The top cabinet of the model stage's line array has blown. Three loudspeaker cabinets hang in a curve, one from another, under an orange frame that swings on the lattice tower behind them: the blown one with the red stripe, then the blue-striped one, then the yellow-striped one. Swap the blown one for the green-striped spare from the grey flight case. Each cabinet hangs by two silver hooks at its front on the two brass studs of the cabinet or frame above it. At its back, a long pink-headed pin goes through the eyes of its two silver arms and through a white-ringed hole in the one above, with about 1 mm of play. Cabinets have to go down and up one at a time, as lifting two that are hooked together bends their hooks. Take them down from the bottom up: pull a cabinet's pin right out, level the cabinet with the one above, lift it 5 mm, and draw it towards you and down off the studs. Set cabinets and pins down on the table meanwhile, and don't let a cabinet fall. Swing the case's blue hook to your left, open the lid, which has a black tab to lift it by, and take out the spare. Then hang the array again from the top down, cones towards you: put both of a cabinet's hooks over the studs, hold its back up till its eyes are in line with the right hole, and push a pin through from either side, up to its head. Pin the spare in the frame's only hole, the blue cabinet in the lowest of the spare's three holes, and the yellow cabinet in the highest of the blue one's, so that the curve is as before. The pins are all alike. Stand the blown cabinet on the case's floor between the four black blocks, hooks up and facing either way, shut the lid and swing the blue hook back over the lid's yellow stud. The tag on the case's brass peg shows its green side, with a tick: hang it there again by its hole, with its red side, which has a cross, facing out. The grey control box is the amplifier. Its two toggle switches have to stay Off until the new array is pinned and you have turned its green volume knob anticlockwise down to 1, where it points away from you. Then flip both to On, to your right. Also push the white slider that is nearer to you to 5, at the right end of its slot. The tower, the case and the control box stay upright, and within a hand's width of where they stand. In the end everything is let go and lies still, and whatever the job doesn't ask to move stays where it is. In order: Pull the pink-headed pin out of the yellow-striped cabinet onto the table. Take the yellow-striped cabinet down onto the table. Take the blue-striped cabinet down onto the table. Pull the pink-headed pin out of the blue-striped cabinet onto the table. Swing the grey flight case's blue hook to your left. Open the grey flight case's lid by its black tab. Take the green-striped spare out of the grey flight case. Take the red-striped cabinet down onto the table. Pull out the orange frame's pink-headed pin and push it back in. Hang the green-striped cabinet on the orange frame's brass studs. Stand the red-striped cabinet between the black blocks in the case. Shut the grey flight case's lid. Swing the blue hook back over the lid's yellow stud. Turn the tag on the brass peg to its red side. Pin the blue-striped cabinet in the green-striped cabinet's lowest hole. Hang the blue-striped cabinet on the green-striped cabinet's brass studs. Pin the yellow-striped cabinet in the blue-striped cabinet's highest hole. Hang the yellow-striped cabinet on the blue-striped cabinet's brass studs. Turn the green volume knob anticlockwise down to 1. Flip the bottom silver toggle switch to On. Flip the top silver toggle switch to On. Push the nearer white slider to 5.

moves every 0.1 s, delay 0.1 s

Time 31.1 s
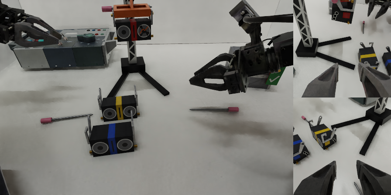C537 R533557338424548544554506584025 L448540357592537511512500401029

R546502524499528494490 L498495510
R545502524499528494487 L498495509
R545502524499527494492 L498495509
R542504520499527495489 L498497507
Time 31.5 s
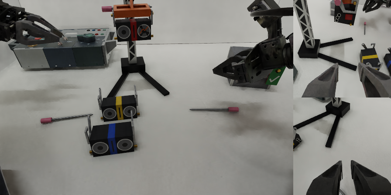C537 R548557347447552566578501562007 L447540358592537512513500401029

R539507517499527496493 L499497504
R534510512498526498500 L499499502
R529512508497525499500
R526514505497524500500
